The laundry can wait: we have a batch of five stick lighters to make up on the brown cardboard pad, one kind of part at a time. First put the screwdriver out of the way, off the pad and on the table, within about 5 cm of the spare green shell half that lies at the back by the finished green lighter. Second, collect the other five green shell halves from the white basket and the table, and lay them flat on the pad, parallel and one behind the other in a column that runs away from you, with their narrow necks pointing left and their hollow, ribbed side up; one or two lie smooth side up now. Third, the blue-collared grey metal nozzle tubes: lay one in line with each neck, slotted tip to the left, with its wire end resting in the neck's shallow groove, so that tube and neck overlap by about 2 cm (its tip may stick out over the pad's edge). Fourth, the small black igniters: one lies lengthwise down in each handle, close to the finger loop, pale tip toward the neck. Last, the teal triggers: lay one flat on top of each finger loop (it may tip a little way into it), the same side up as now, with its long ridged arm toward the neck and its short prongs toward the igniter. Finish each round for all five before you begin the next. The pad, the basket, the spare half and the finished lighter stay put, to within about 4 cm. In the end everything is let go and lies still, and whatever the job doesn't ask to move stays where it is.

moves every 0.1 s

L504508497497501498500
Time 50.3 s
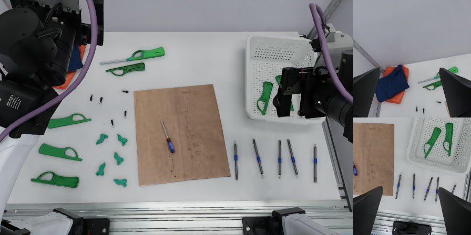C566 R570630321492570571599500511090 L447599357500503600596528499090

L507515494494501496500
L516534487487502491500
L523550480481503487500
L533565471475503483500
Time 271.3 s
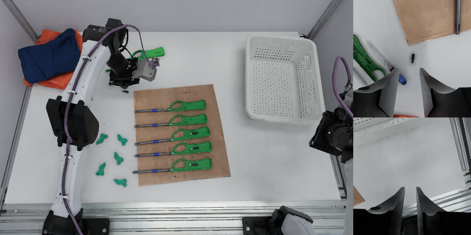C566 R603674308519587545592500461019 L457703372533594497481504402028

L492509489492508500500
L493514492493506500500
L495517494494504500500
L496518495494502500500
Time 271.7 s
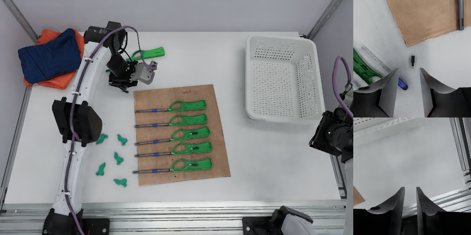C566 R603674308519587545592500461019 L456709373533594492475501403028

L498509494495501500500
L500501493497501500500
L501495491497501499500
L501493491497501499500
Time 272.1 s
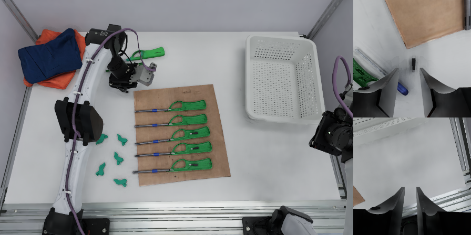C566 R603674308519587545592500461019 L455712373533594491474500403028

L501493491497500500500
L501493491497500500500
L501493491
L501494494
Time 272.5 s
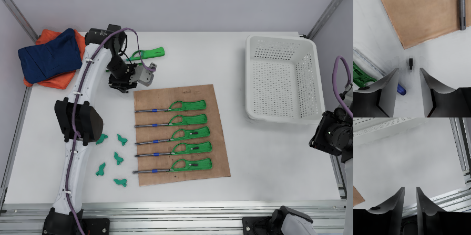C566 R603674308519587545592500461019 L455711372533594489474498403028

L500495495
L500495497
L500495497
L500496498
L499487498501500500500
L499479498502500499500
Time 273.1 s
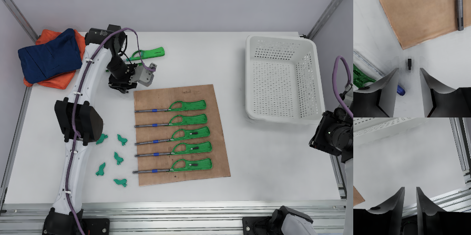C566 R603674308519587545592500461019 L455711372533594489474498403028

L499467496504499499500
L499455493505499499500
L500460491505499499500
L500473492504499499500
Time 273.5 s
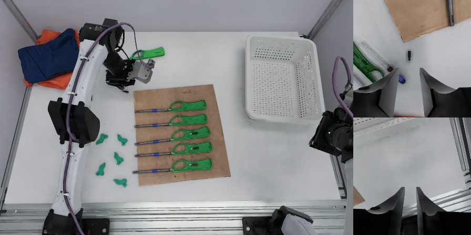C566 R603674308519587545592500461019 L455703371534594492474501403028

L501505497499499500500
L504530510499499500500
L505538515
L504540513498499501500
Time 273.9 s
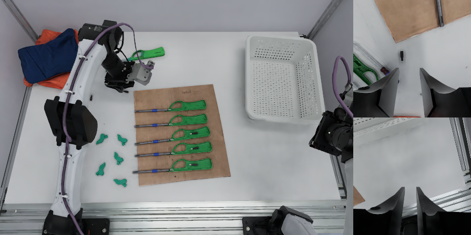C566 R603674308519587545592500461019 L455703368534594489474498403028

L504531511
L503521510
L503514508
L503511508
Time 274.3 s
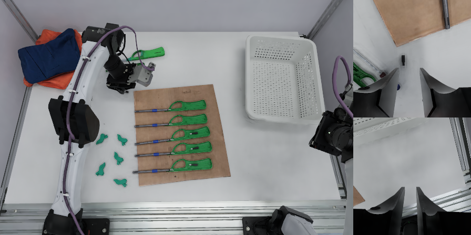C566 R603674308519587545592500461019 L455707369533593488474496403028

L503512508
L502513507
L502513506
L502510504
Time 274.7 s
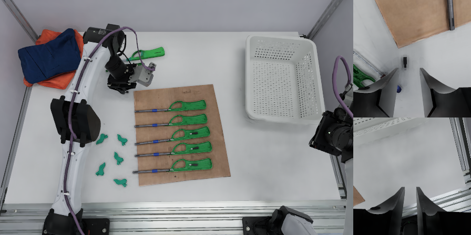C566 R603674308519587545592500461019 L455710370533593488475496403028

L502504504
L502499503
L501499502
hold
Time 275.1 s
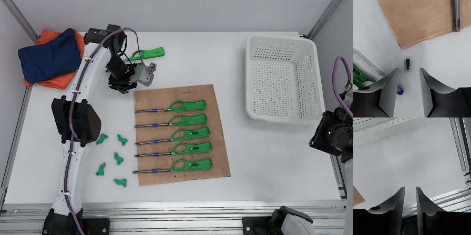C566 R603674308519587545592500461019 L456710371534594489475498403028

hold
L499499498
L499499498
L499499498
L499498498
L499498498
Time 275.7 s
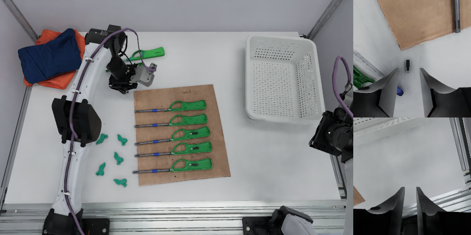C566 R603674308519587545592500461019 L456711371534594488475497403028

L499497499
L499496500
L499496501
L499489501502500500500
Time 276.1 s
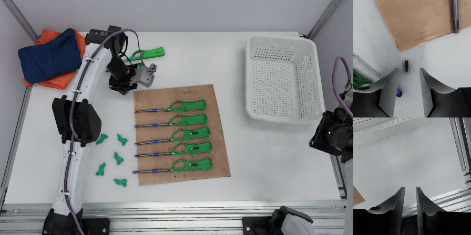C566 R603674308519587545592500461019 L456711370533593488475496403028

L500481501503500499500
L499463499506500499500
L499444497509500498500
L500457498508501498500
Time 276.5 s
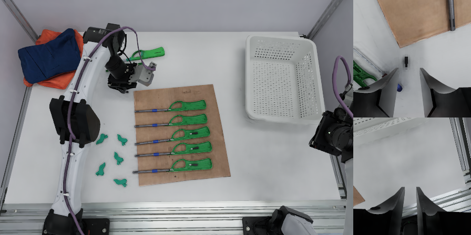C566 R603674308519587545592500461019 L456705370534594491475499403028

L501479499504501499500
L501512501498501500500
L502538503494501501500
L501540504494501502500
